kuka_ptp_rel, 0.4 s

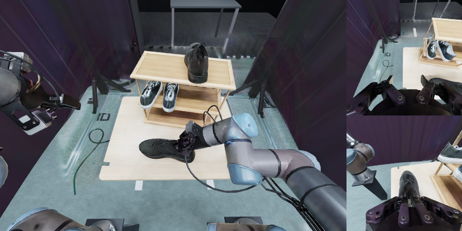R joints 88 -111 139 -126 -47 102, 332 -5 198, 12 67 -73, 98 -19 -1, 9. L joints 71 -127 113 -104 -81 164, 376 361 409, 47 1 -88, -1 -100 -1, 85. Camera 81 10 746, 61 -1 -79, -1 -100 1

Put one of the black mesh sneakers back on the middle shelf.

R: PTP_REL {A1 10.90, A2 -6.06, A3 1.80, A4 -13.26, A5 -17.24, A6 33.38}
R: GRIP(48.9)
L: GRIP(85.0)
